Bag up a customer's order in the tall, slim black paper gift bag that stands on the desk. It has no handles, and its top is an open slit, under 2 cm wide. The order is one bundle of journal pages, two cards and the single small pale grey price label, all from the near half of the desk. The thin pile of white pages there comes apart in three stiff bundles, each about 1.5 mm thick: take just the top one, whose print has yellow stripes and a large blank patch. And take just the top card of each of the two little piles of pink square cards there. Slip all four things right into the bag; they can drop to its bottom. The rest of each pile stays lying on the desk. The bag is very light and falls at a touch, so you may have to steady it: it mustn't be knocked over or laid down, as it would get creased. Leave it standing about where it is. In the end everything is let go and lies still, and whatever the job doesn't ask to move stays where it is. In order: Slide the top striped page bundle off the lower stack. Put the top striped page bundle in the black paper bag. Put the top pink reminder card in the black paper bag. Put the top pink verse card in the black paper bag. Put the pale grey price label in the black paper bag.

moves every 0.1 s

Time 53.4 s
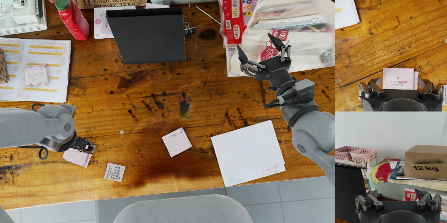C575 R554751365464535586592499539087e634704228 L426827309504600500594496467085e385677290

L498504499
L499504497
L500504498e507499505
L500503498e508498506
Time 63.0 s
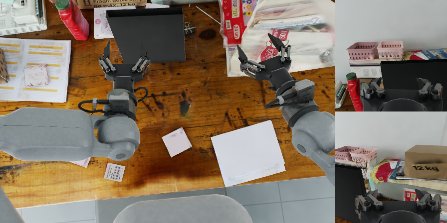C575 R554751365464535586592499539087e634704228 L468756366503531595600507495082e388695294

L497518474490502501500
L495522472488502501500
L497514482492501500500
L497513483493501500500
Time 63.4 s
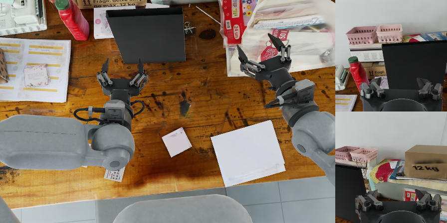C575 R554751365464535586592499539087e634704228 L467764357504544590599506492082e385694291

L496519476490502501500e495492496
L495523472488502501500e495490496
L496513483493501501500
L496514483493501501500
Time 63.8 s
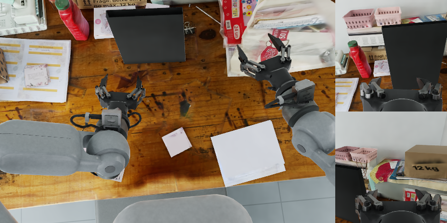C575 R554751365464535586592499539087e634704228 L465772348506556583599506489082e383692290

L495520476490502502500
L494523472488502502500
L496515482492501500500
L497514482493501500500e499492499
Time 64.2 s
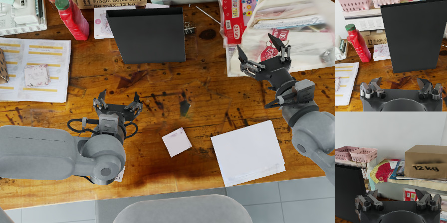C575 R554751365464535586592499539087e634704228 L463779339506567574599506486082e381692287

L495521475489501501500e500491500
L495522473488502502500
L496513485493501501500
L496514484493501501500
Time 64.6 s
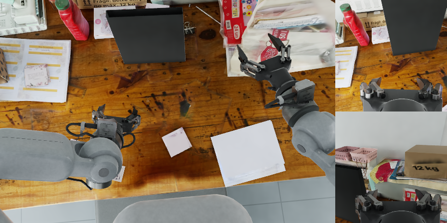C575 R554751365464535586592499539087e634704228 L462787330507577564598505483082e380691287

L495520476489502501500
L494523472487502501500
L493523473487501501494e499498499
L494523473487501502494e500499500
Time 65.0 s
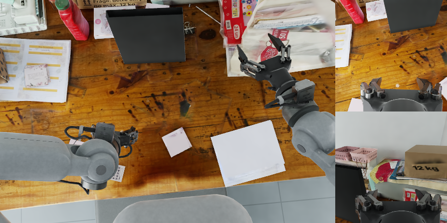C575 R554751365464535586592499539087e634704228 L460796318507587548598503480079e378691285

L493521477489501502500
L494522475488502501500
L492524473487501502500
L493523475488501502500
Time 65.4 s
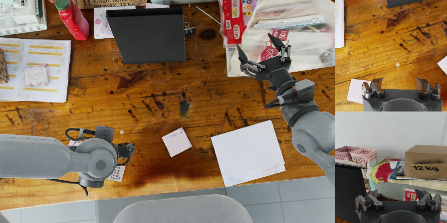C575 R554751365464535586592499539087e634704228 L458805307506595532597502477077e378693285

L494524474488502501494
L493524474487501501494
L492523475487501502500
L494524481489501502500
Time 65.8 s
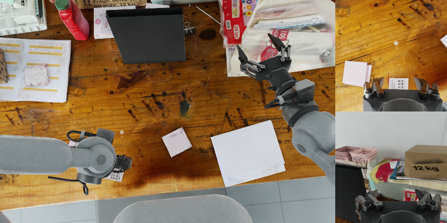C575 R554751365464535586592499539087e634704228 L456815297505599514596499474071e379696286

L496524484491501502500
L495521488492500501500
L496517490493500501500
L497509496497500501500e508496508
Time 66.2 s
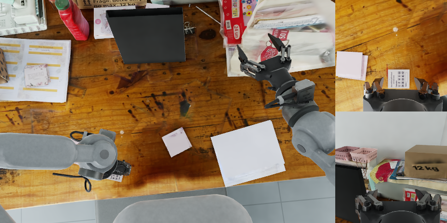C575 R554751365464535586592499539087e634704228 L454822291504600503596497473071e381699288

L499508499e509495509
L498509503499500501500
L498510502
L499509501
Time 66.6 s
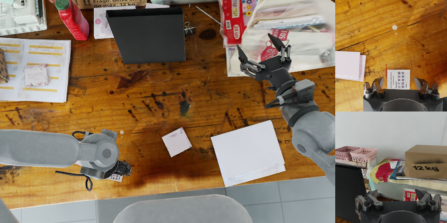C575 R554751365464535586592499539087e634704228 L454825291504600502596497473071e384698290

L499508500
L499507501499500500500e508496507
L499507501e509494508
L497505504
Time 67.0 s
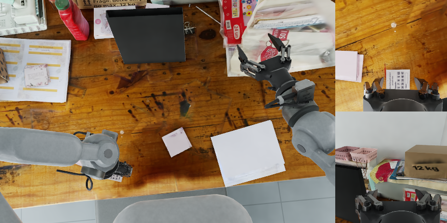C575 R554751365464535586592499539087e634704228 L454828291504600500596496472071e386698292

L498505503
L499503503
L499502501
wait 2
L500502501499499500494
